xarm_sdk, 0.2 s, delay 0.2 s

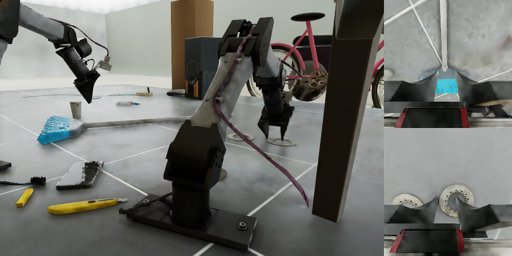R 582 -386 18, 59 -12 -80, -19 -98 0, 50. L 437 317 126, 35 -37 -86, -70 -72 3, 47. Camera -363 -467 263, 89 38 -24, 39 -92 0
right.set_servo_cartesian([581.7, -386.0, 17.9, 179.8, -37.1, -11.0])
right.set_gripper_position(493)
left.set_servo_cartesian([436.8, 317.2, 126.5, 178.3, -30.2, -43.4])
left.set_gripper_position(461)

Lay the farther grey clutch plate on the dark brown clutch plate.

right.set_servo_cartesian([572.2, -377.5, 5.7, 179.9, -34.9, -10.6])
right.set_gripper_position(278)
left.set_servo_cartesian([437.0, 317.0, 126.5, 178.3, -30.2, -43.3])
left.set_gripper_position(468)
